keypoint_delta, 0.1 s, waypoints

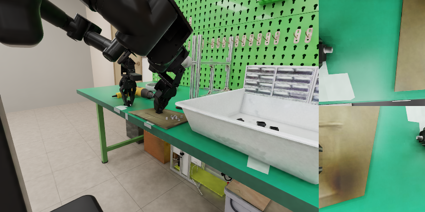R -1 223 763, -28 89 35, 78 0 63, 20. L -175 236 908, 0 100 0, -84 0 -55, 26. Camera 255, 0 27 96, 100 0 0

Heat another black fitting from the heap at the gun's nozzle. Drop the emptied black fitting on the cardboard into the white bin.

R500501499515500512485500487 L500500500522500512479500484
